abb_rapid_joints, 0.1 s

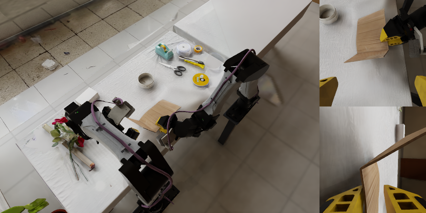R joints 78 111 48 21 49 -48, 206 68 52, 84 32 -44, 46 3 89, 24. L joints 2 85 74 -82 45 94, 243 203 202, -1 -70 -71, -100 1 1, 94. Camera -111 393 915, 37 -39 -84, -72 -69 0
T_ROB_R: MoveAbsJ [78.5,111.5,47.7,21.2,49.1,-47.9], vmax, fine, tool0;
T_ROB_R: g_MoveTo 23.8;
T_ROB_L: MoveAbsJ [2.1,85.4,73.7,-81.6,44.7,93.6], vmax, fine, tool0;
T_ROB_L: g_MoveTo 94.3;

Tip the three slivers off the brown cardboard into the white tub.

T_ROB_R: MoveAbsJ [83.9,107.7,44.2,13.4,55.2,-40.7], vmax, fine, tool0;
T_ROB_R: g_MoveTo 25.7;
T_ROB_L: g_MoveTo 94.4;
